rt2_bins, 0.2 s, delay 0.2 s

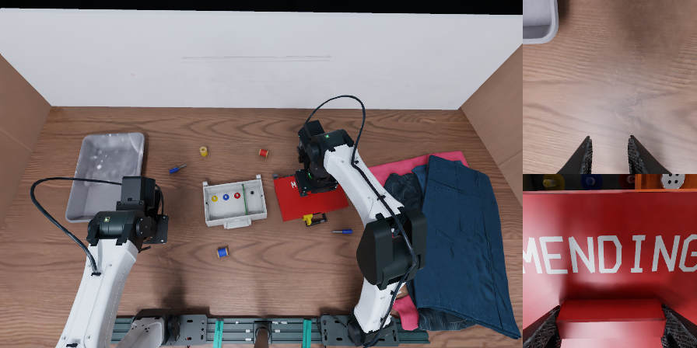R 363 -138 123, -1 0 -100, 22 -98 0, 56. L 232 296 172, 24 23 -94, 6 -97 -23, 21. Camera 41 18 876, 45 -1 -89, 0 -100 1

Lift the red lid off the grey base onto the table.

0 108 131 124 128 129 123 136 128 128 128 128 128 128 196
